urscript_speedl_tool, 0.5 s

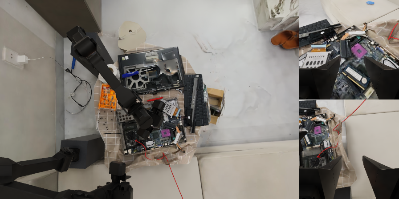R -85 663 -233, 50 86 -1, -2 0 -100, 41. L 52 783 -2, 64 68 -35, -48 0 -88, 48. Camera 849, 0 99 15, 100 0 0

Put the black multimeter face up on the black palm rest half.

speedl(in_tool([0.000, 0.000, 0.000, 0.00, 0.00, 0.00]), a=5) # right
rq_move(132) # right
speedl(in_tool([-0.087, 0.180, -0.134, -0.88, -0.45, 1.12]), a=5) # left
rq_move(1) # left
